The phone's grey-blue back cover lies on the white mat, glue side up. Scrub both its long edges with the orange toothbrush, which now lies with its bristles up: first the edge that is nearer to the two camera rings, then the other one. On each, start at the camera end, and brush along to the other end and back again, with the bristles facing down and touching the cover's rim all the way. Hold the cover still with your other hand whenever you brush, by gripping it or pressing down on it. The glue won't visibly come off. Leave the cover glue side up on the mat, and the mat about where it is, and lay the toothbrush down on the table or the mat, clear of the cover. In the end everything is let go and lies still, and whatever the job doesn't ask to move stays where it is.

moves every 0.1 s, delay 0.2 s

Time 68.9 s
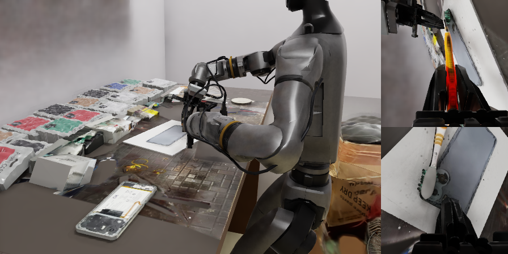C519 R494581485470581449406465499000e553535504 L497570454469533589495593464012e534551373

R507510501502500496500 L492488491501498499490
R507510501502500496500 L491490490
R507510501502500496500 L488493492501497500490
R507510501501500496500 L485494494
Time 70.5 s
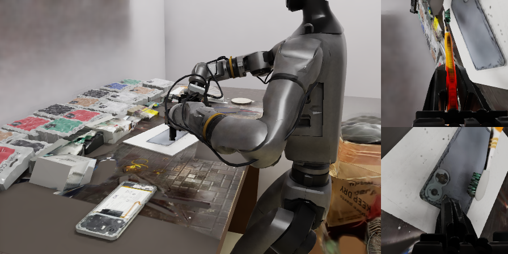C519 R494581485470581449406465499000e553535504 L485566455462533586500593464012e527551377

R507510501502500496500 L499498507499499501490
R507510501502500496500 L498498507
R507510501502500496500 L498498505
R507510501501500496500 L500498505500499501490
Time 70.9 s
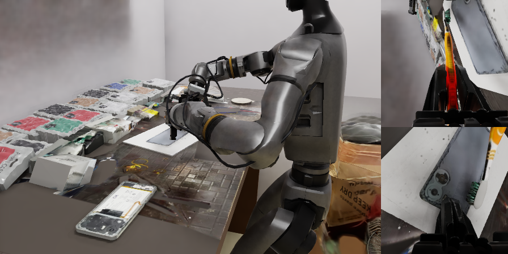C519 R494581485470581449407465499000e553535504 L485566457461534586501593464012e527552379

R507510501501500496500 L500498505
R507510501502500497500 L501498505
R507510501502500496500 L501498506
R507510501502500496500 L501497506500499501490
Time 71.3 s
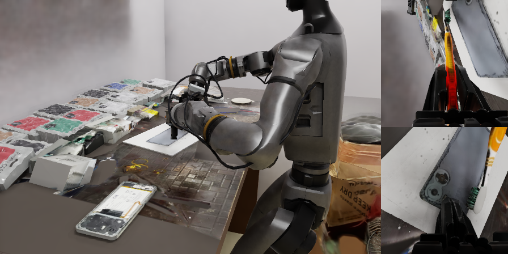C519 R494581485470581449406465499000e553535504 L485567459460534585501593463012e527553381

R507511502501500496500 L501497506
R507511501501500496500 L502497506
R507510501502500496500 L502497506
R507510501502500496500 L502497506501499502490
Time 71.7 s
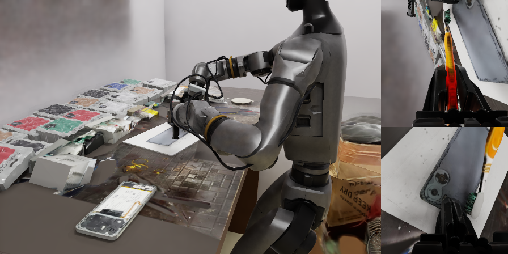C519 R494581485470581449407464499000e553535504 L486567461459535585502593463012e527554382

R507510501502500496500 L500497504
R507510501502500497500 L500497502
R507510501501500497500 L500497501
R507510501501500496500 L500497501
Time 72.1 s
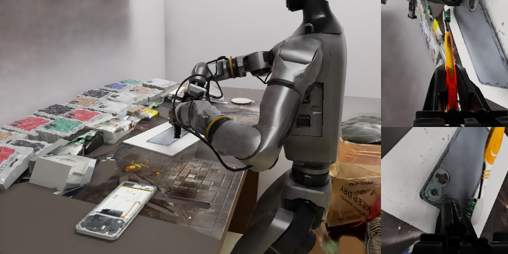C519 R494581485470581450406465499000e553535504 L486567462458534584502593464012e528555383

R507511502502500496500 L500497501
R507511502502500496500 L500497501
R507510501502500496500 L500498501
R507510501502500496500 L500498501
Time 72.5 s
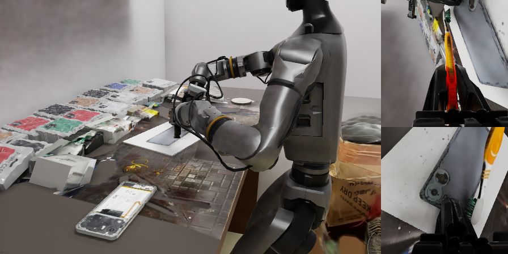C519 R494581485470581449407465499000e553535504 L486567462458534584501593464012e528555383

R507510501502500496500
R507510501501499496500
R507510501501499496500
R507510502501500496500
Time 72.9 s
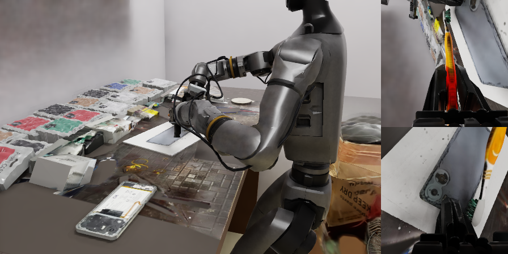C519 R494581485470581450406465499000e553535504 L486567462458533585501593464012e527555383

R507510501502500497500
R507510501502500496500
R507510501502500496500 L498502500500502499490
R507511501502500496500 L497504500500503499490
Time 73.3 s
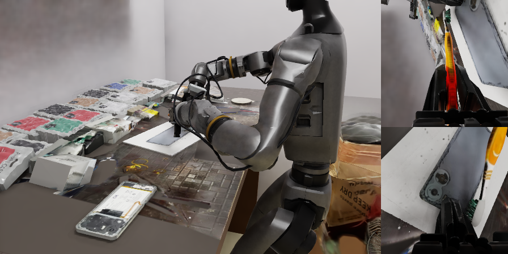C519 R494581485470581449406465499000e552535504 L486567462458533585501593464012e527555383

R507510501501500497500 L498507500
R507510501501500497500 L500509500
R507510501502500497500 L501510499
R507510501502500496500 L501511498
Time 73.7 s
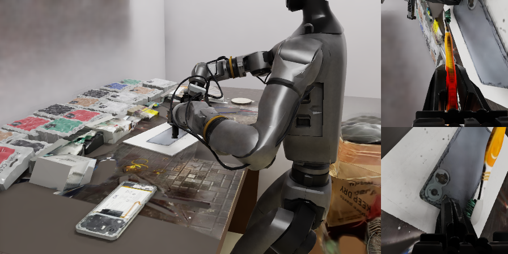C519 R494581485470581449407464499000e553535504 L486568462460533585500593463012e527555383

R507510501502500496500 L500509492500498499490
R507510501501500496500 L498505486500496499490
R507510501501500496500 L496503482499495499490
R507510501501500496500 L495502483499495500490
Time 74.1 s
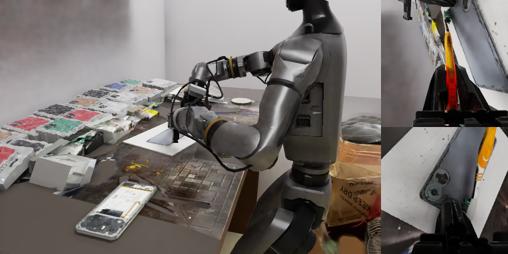C519 R494581485470581450407464499000e553535504 L486570462460532586501594465012e528555382

R507510501502500496500 L495502483499495499490
R507510501502500496500 L496503482499494499490
R507510501502500496500 L495502480499494499490
R507510501501500496500 L496502483499494499490
